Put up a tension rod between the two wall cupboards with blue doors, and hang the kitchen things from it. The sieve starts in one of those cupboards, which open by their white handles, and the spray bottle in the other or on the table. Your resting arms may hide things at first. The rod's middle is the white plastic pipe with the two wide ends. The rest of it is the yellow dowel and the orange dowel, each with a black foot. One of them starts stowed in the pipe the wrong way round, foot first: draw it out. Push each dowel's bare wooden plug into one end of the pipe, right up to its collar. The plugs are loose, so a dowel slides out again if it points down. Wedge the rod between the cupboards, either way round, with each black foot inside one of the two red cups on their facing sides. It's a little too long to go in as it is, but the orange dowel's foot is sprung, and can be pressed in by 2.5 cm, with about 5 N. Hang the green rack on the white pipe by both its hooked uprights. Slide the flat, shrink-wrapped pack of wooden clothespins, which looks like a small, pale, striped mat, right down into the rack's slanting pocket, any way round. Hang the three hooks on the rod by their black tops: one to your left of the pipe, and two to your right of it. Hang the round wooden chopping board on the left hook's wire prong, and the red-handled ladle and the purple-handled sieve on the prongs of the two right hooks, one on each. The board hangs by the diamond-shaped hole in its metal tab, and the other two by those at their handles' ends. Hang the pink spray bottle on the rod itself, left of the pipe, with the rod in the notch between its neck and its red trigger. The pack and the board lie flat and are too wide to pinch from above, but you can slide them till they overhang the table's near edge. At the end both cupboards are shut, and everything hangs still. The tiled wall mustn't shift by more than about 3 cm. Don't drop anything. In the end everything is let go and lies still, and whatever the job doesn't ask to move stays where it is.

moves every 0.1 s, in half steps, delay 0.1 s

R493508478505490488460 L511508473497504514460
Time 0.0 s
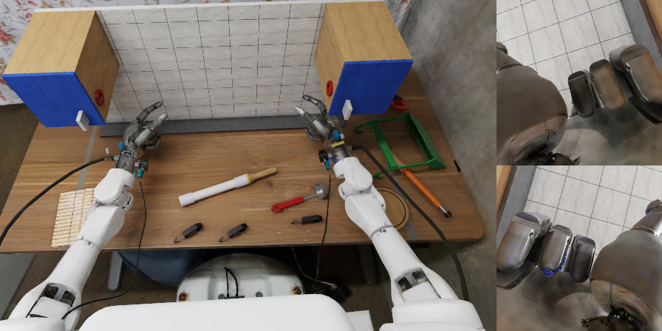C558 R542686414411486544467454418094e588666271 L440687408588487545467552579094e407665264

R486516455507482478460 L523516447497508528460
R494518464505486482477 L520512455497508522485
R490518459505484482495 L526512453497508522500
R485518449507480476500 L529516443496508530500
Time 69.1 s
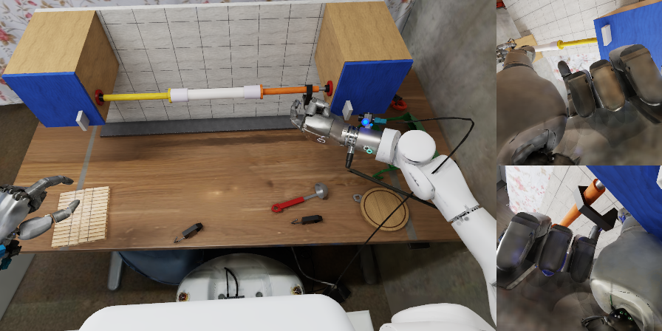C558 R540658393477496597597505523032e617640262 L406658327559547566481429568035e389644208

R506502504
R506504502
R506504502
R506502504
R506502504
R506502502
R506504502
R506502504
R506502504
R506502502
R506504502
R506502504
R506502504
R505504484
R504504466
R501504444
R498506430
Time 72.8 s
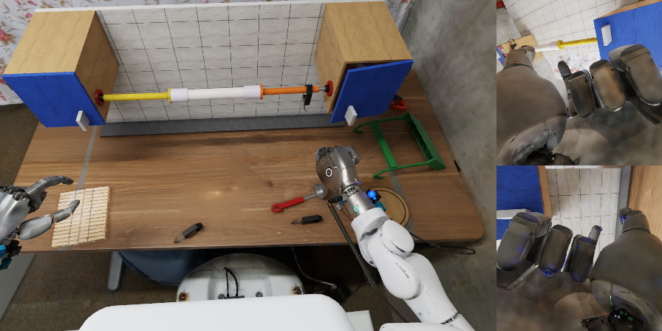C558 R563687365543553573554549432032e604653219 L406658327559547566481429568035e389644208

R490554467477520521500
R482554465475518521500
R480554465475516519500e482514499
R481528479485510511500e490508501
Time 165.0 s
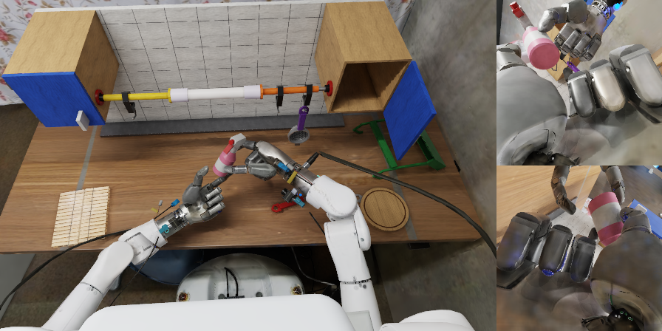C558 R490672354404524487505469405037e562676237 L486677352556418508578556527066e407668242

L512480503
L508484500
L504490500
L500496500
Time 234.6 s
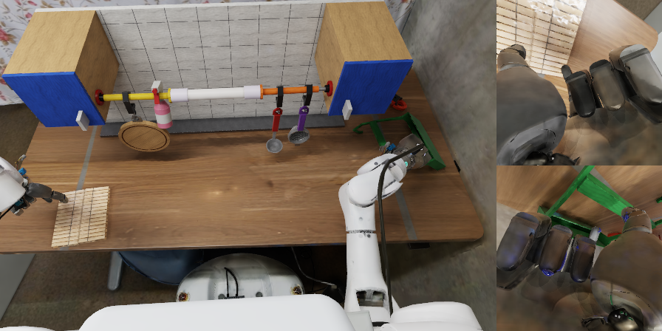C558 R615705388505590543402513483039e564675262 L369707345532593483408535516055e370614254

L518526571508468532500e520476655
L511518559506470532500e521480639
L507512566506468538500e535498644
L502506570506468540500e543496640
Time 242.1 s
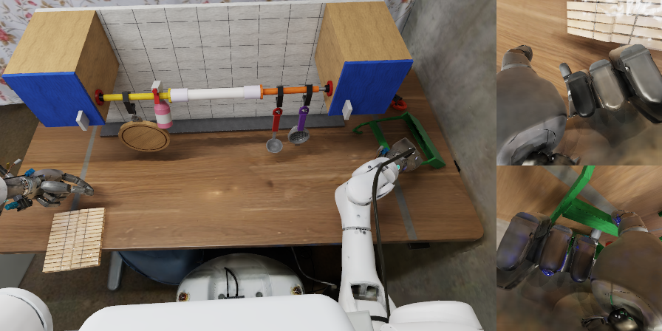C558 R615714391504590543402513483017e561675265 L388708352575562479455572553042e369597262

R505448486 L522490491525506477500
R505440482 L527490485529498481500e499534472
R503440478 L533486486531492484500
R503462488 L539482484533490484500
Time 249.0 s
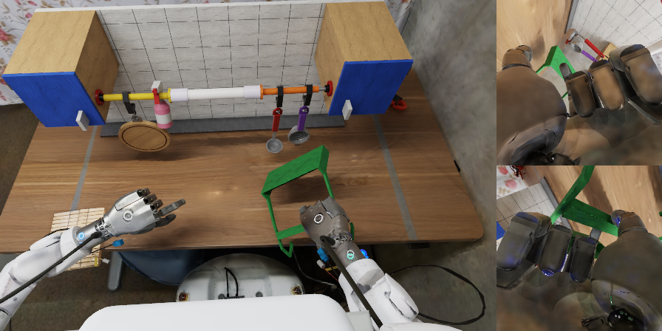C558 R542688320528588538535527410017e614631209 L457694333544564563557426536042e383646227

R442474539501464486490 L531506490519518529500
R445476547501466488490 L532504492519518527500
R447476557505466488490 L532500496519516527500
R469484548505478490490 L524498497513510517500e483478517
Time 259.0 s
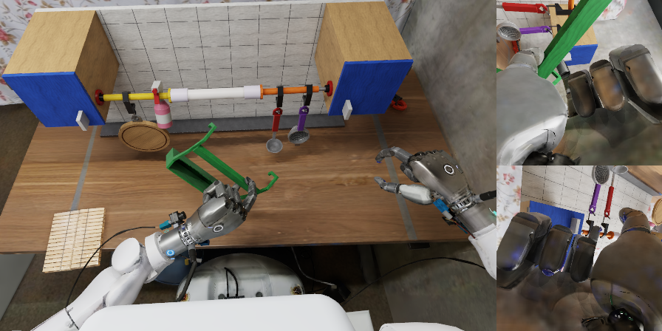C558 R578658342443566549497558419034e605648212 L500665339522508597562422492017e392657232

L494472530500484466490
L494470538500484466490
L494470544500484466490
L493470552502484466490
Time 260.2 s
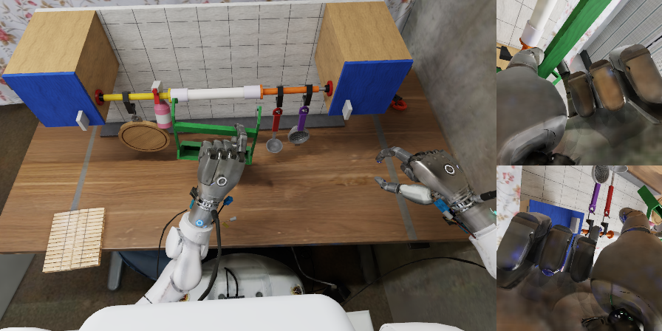C558 R578658341443566549498558419034e605648212 L496649363498500600510401500017e426675239

L501490524501496488490
L499494520500496492490
L501496514500496494490
L499496514500498494490
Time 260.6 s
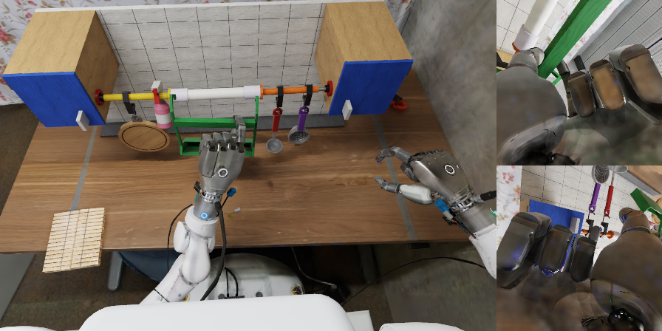C558 R578658341443566549498558419034e605648212 L495647368494500600503400500017e431676242

L501496512500498494490
L501496514500498496490
L501496512500498494490
L500498508
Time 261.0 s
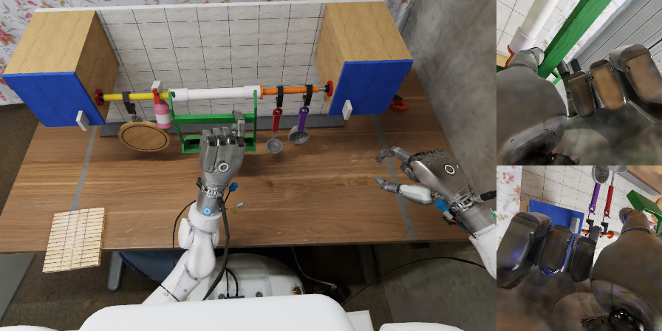C558 R578658341443566549498558419034e605648212 L495645370493500600500400500017e434676243

hold
hold
hold
L503506514502498502490
L504510530506496504490
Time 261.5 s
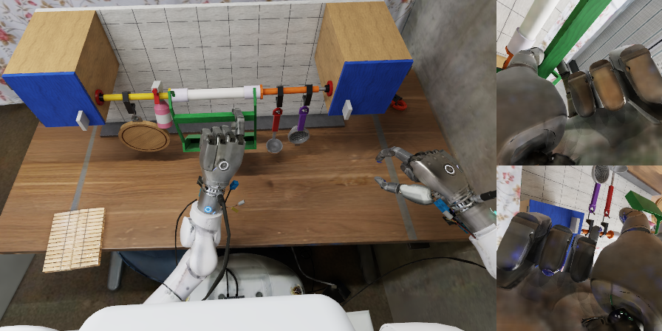C558 R578658341443566549498558419034e605648212 L495646371492499600499400499017e436676246

L502506542
L498504546
L498500546
L498502546
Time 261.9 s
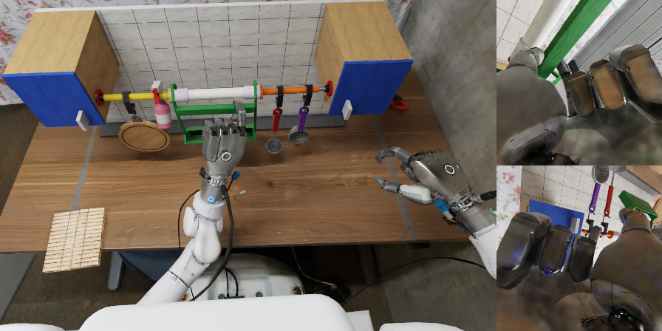C558 R578658341443566549498558419034e605648212 L495646380491497600500400497017e439676252

L498510538
L499518528
L501528514
L500530506
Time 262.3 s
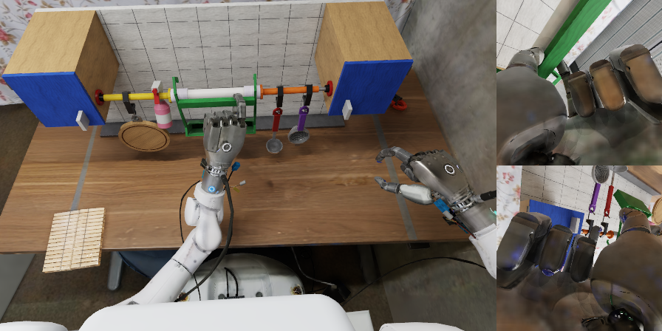C558 R578658341443566549498558419034e605648212 L495648385491497600500400497017e440675257

L498522502
L498518502e491498510
L498514502e491498512
L506516500
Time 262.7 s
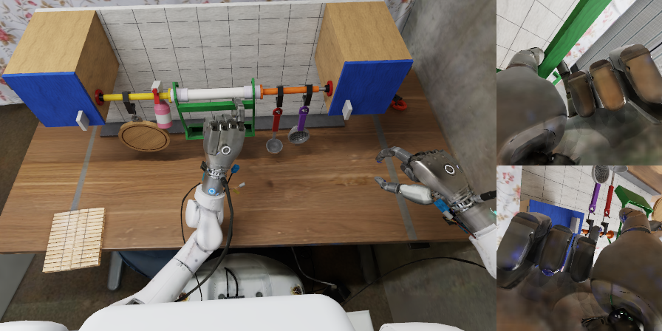C558 R578658341443566549498558419034e605648212 L494653386491497600500400497017e441675259

L504514498
L500514500
L500514500
L500512502
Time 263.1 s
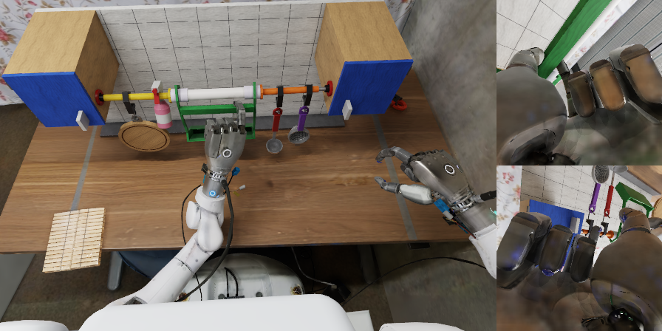C558 R578658341443566549498558419034e605648212 L495655386491497600500400497017e441675260

L500508502
L500506502
L500506500498500500523e492500504
L500506500498500500523e490500503
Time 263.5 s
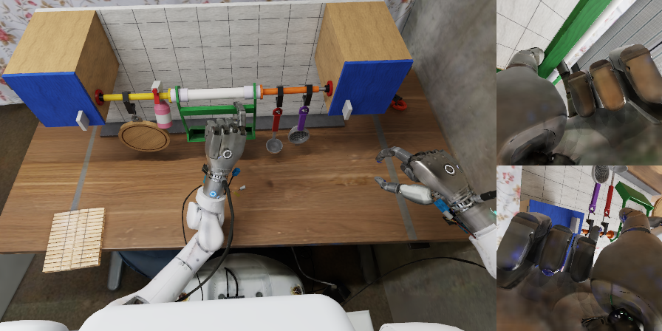C558 R578658341443566549498558419034e605648212 L495656386491496600500400496018e441674260

L500506500498500500517
hold
hold
hold
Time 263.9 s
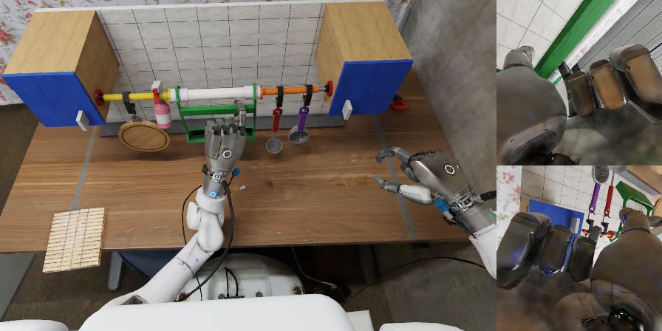C558 R578658341443566549498558419034e605648212 L495656386491497600500400497035e441674260

hold
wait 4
L501498480
L504500460
L507504438
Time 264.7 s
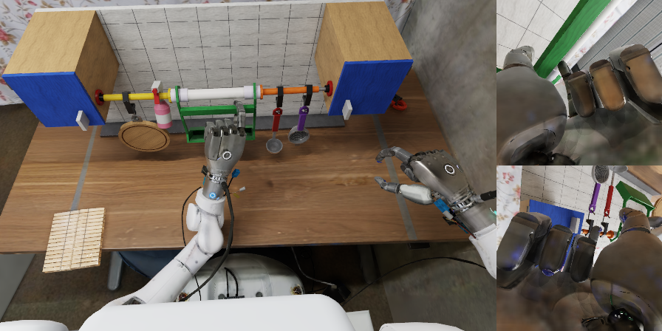C558 R578658341443566549498558419034e605648212 L495656384491497600500400497035e440675258

L508506428
L507504434
L495512436491502489506e475502449
L481518433485504479506e469500438
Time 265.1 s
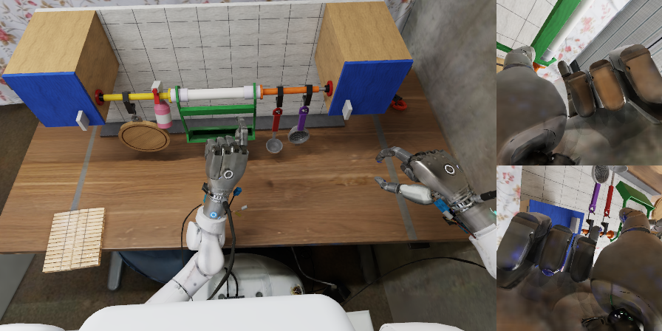C558 R578658341443566549498558419034e605648212 L495657370491500600497400500038e436676247

L487516439487504481500
L483518443485502479500
L471524442479502473500
L478520455485502481500
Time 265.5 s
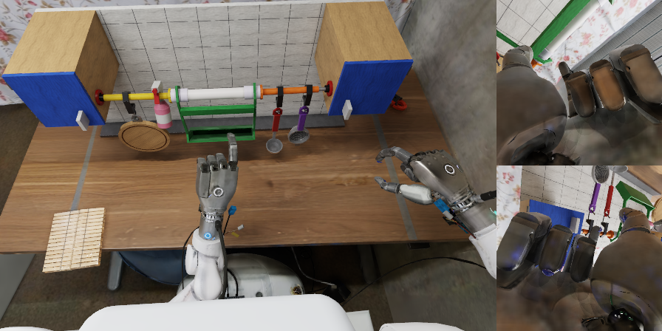C558 R578658341443566549498558419034e605648212 L490662358493513599481403512040e432675235

L480516455487502481500
L471520446481504473500
L480518455485504481500
L478514455487502481500
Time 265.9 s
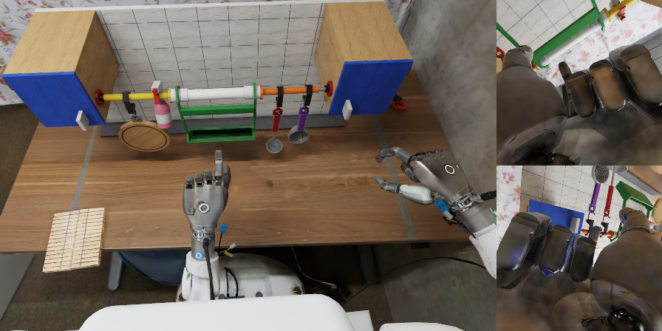C558 R578658341443566549498558419034e605648212 L486665351498523597469407522040e429673225

L469520448481502473500
L478516457485502481500
L476514459487502479500
L466522452486502469500
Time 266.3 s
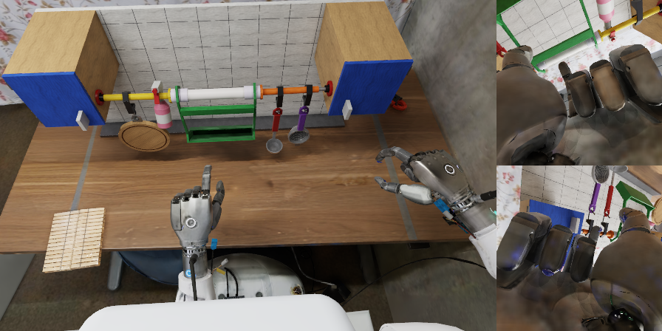C558 R578658341443566549498558419034e605648212 L481669342503534594456416532040e425670215

L476516463489500479500
L476514465491500480500
L466520458488500469500
L460528452486500465500
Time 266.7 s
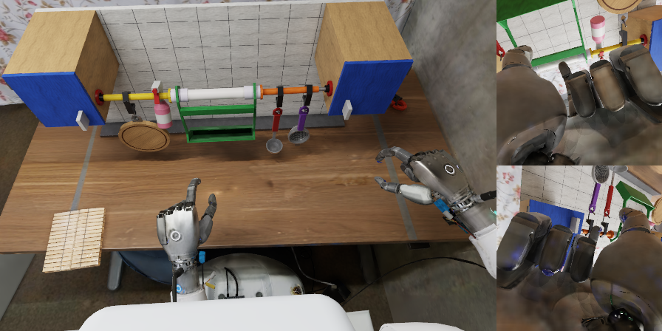C558 R578658341443566549498558419034e605648212 L474674333512542590439432540040e422664205

L458524454488500463500
L456524456490498463500e507458434
L456524458492498464500e518456431
L450530457490496463500
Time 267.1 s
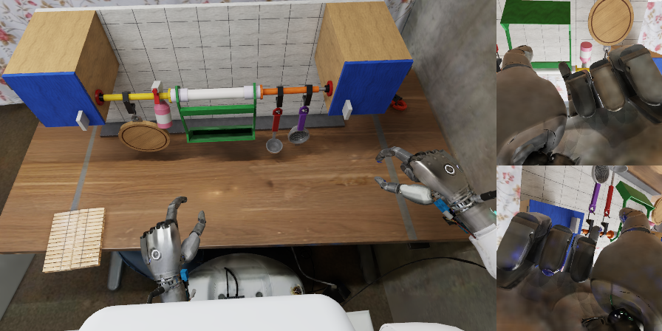C558 R578658341443566549498558419034e605648212 L467680324525544586423455545040e422657194

L450528459490496463500
L456526462494496464500e521460451
L456526464494494464500e528462453
L467524476495496480500
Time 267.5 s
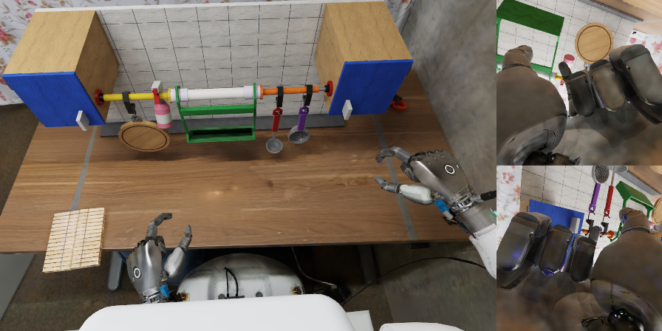C558 R578658341443566549498558419034e605648212 L458685317535540585412481545040e424650185

L473518479497496484500
L471520478497496478500e531482476
L473522477497496478500e541478472
L477518483499496488500
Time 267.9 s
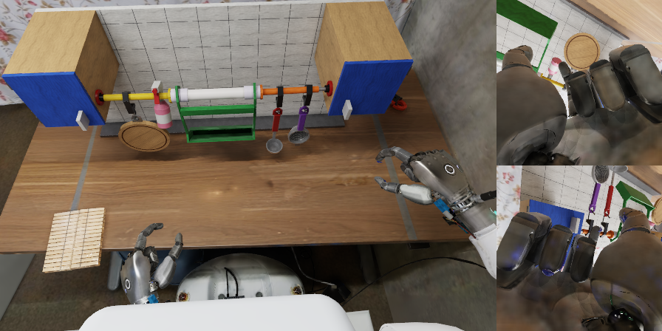C558 R578658341443566549498558419034e605648212 L453688313538536585410495543040e428646181

L483514489499496490500
L485512489499496488500e539490486
L487510487499496490500e551486483
L483514487498496492500
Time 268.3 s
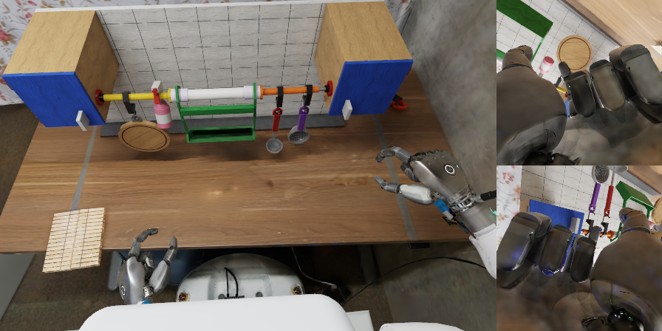C558 R578658341443566549498558419034e605648212 L451690312539533586409503541040e434645178

L485512489498496492500
L489512489499498490500e538490492
L489510489501498490500e551488491
L486510491
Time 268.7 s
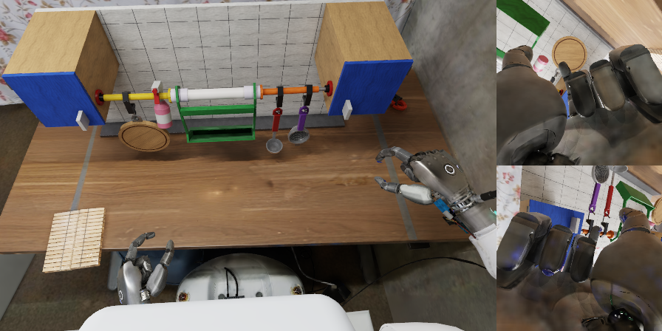C558 R578658341443566549498558419034e605648212 L449691310540530587409509539040e440643177

L492508496
L498504496e514496497
Le514496497
L498504496
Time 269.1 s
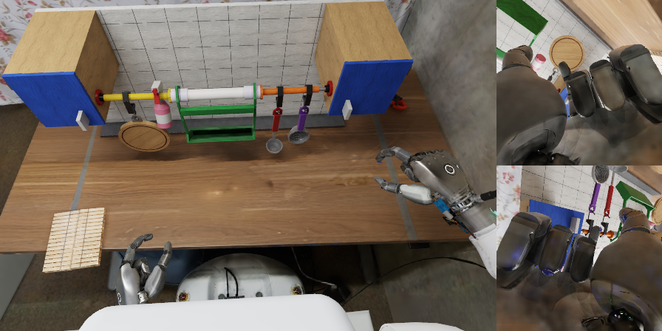C558 R578658341443566549498558419034e605648212 L448692310540530587408509539040e443643176

L498504498
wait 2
L483512487499494484500
L467522478500490468500
L463530472500490464500e526490495
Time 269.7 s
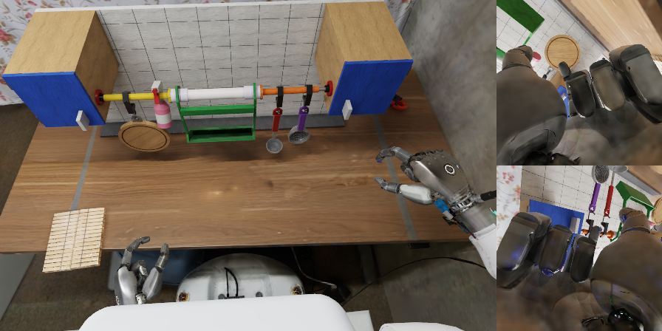C558 R578658341443566549498558419034e605648212 L444694308539525588409520535040e445642176

L463530474500490464500e532492498
L457530474500484464500
L457528476502484466500
L463526480504484466500
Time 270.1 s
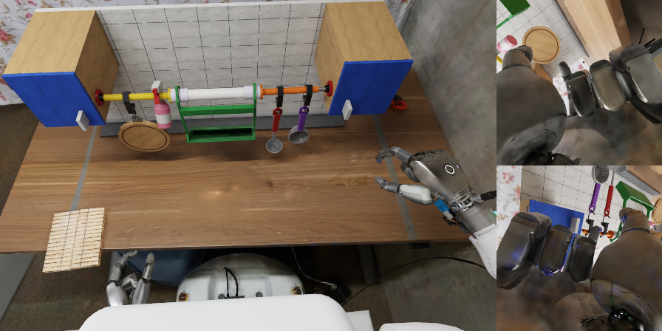C558 R578658341443566549498558419034e605648212 L435700302535515592414544526040e447641176

Re498500498 L481516489503492480500e490506503
L482514493503492480500
L468520490506484470500
Re498500498 L482512493503490480500e494508504
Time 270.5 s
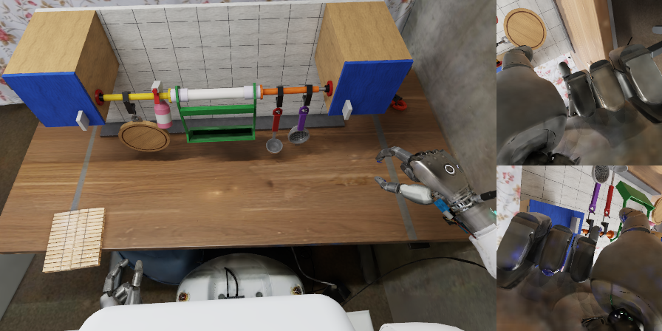C558 R578658342443566549498558419034e605648212 L430704300530508595420557520040e446641176

L484512495503490480500
L470518492505482472500
L466522490508480468500
Re498500498 L482512497505488482500e492508506
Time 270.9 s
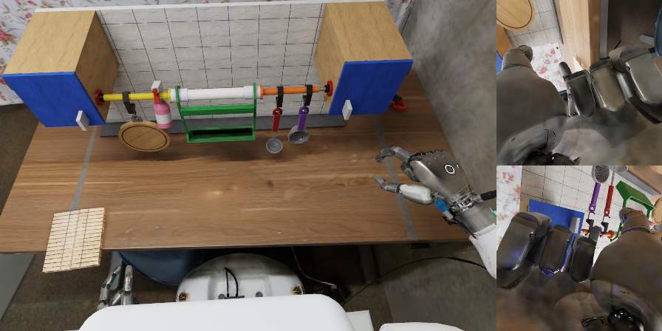C558 R578658342443566549498558419034e605648212 L424708297519501598430571513040e446642176

L480512497503488482500
L468518496505482472500
L464518498508478468500
Re500500498 L482506505505486482500e494510508
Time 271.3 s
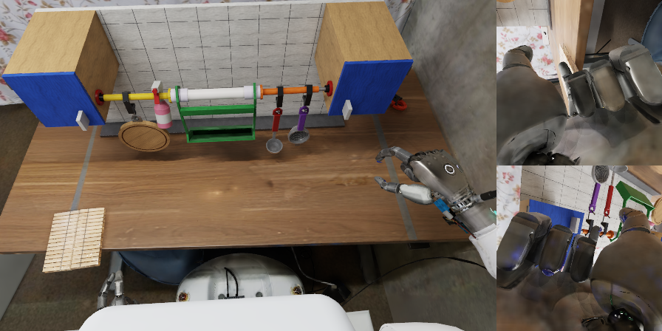C558 R578658342443566549498558419034e605648212 L417714295504496600445583506040e445644178

L480506505505486484500
L468516504507478474500
L462518508508474470500
Re500500498 L477504511505486484500e495512510
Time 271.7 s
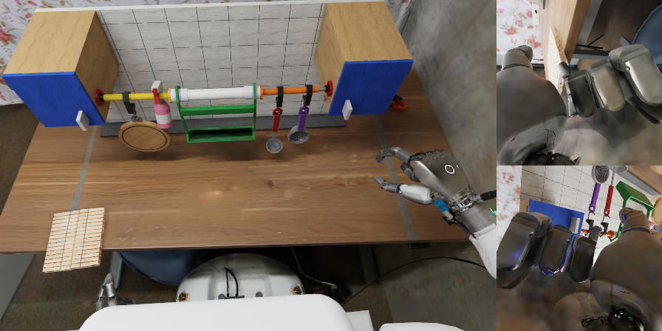C558 R578658342443566549498558419034e605648212 L412718294492494599457590501040e445646179

L475504513505484486500
L465516510505476476500
Re500500498 L477506513505484484500e497516514
L473504515505484486500
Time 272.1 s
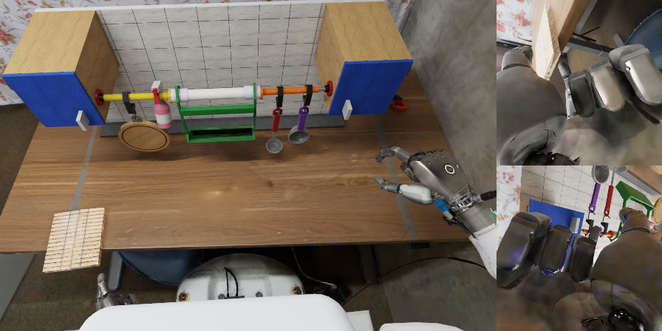C558 R578658342443566549498558419034e605648212 L406721295478495597470595498040e446649181

L465516514505476478500
L475506515505484486500
Re500500498 L489494511504494496500e498508508
L484506507503488490500
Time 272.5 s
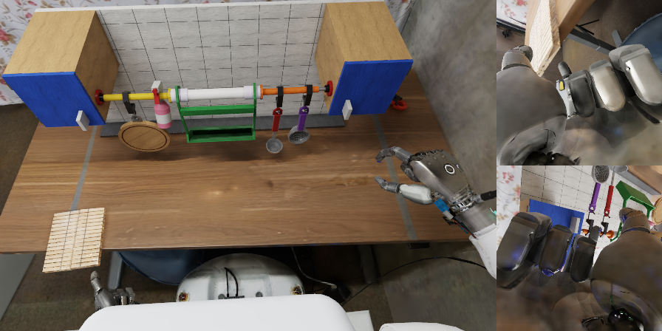C558 R578658342443566549498558419034e605648212 L401724297466496594480598497040e446652185

L475512511505482484500
L473506515505482484500
L482500509503490490500
Re498500498 L492494508e494504504
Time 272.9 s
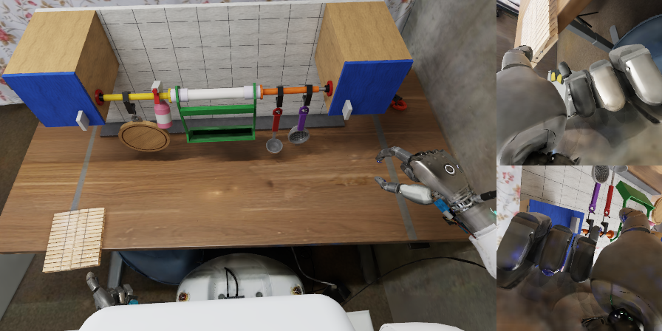C558 R578658341443566549498558419034e605648212 L397726298456499590490599497040e446654187

L490500505502494496500
L488504507502492492500
L486502509504490492500
L486502507502490492500
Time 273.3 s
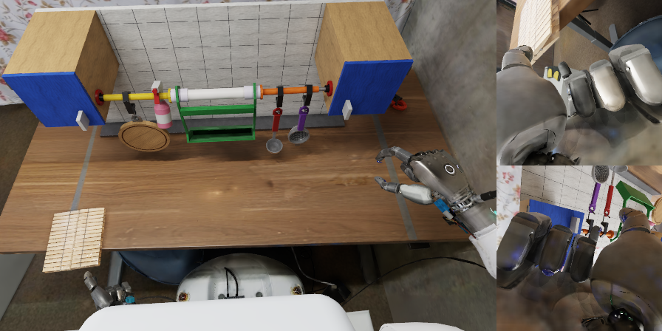C558 R578658341443566549498558419034e605648212 L395728298452500588495600497040e446656189

L486502507502490492500
L484500507502492492500
Re500500498 L490498507502496496500e496506508
L494496506502496498500
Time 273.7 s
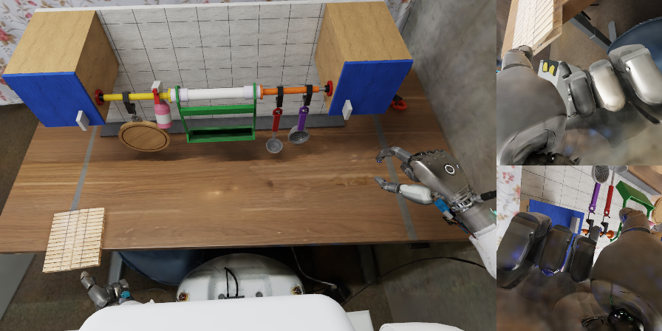C558 R578658341443566549498558419034e605648212 L393729298448502585500600497040e446657190

L496498504
L498498504
L498498504
hold
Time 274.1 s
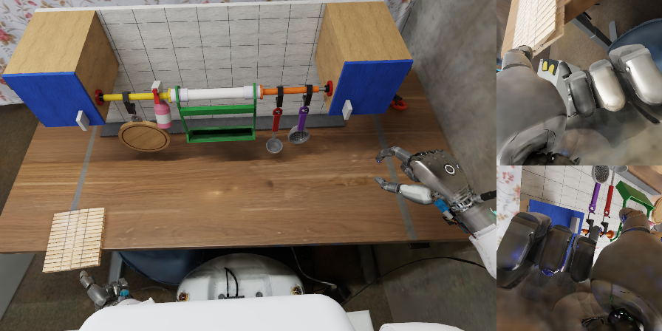C558 R578658341443566549498558419034e605648212 L393729299447502585500600498040e446657191

hold
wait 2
L487496521504500500500
L474494545
L471492551506502502500
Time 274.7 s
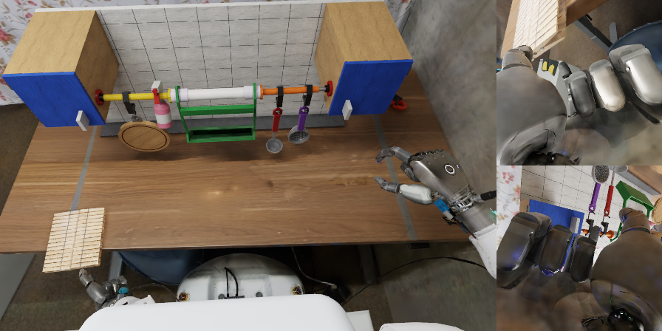C558 R578658342443566549498558419034e605648212 L390728303446501584501600499040e446659193

L476494543e513518527
L485500527e523510519
L487498517
L492498508
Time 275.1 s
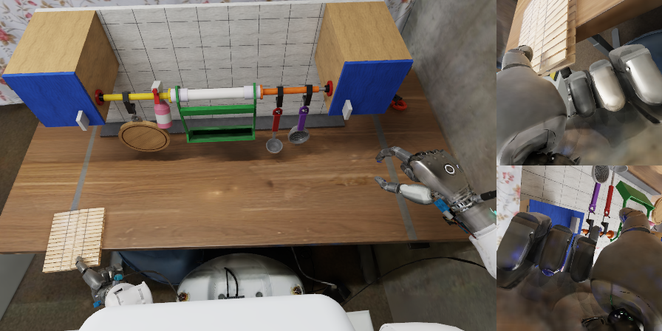C558 R578658342443566549498558419034e605648212 L387728309447499585500600501040e447662197

L498500504
L500502500500500500460
L500502500500500500460
L500500500500502500490
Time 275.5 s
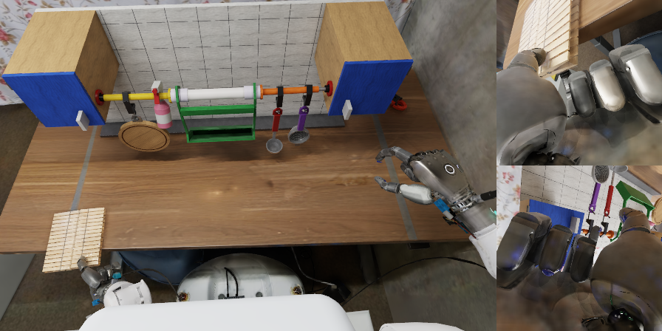C558 R578658342443566549498558419034e605648212 L386728309447499585500600502012e447663198

L500500502500502500490
L500500500500500500490
L500484502
L500468502
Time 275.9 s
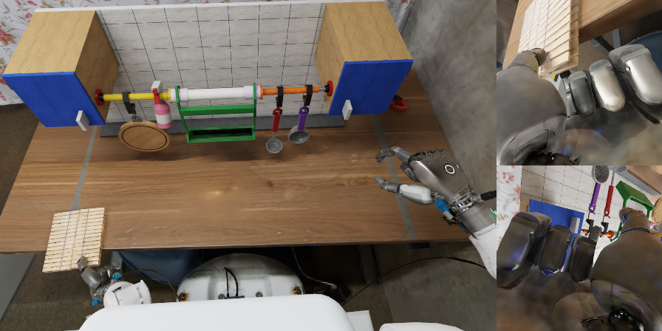C558 R578658342443566549498558419034e605648212 L386727309446500584501600501012e447662197

L500448508
L499438514
L499456512
L500480508e510498499
